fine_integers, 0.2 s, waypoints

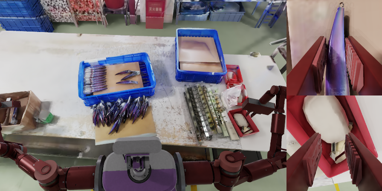R 412 -769 122, 0 -1 -100, -33 -94 1, 24. L 585 951 93, 48 5 -87, 9 -100 -1, 18. Camera -144 -26 1221, 57 0 -82, -3 -100 -2
41206,-76935,12211,30901,-5196,14,2402,58500,95143,9343,-30055,-1379,-7821,1776

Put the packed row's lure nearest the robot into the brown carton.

41216,-76931,12220,30902,-5203,20,2371,57742,94712,4629,-30069,-1639,-7679,0
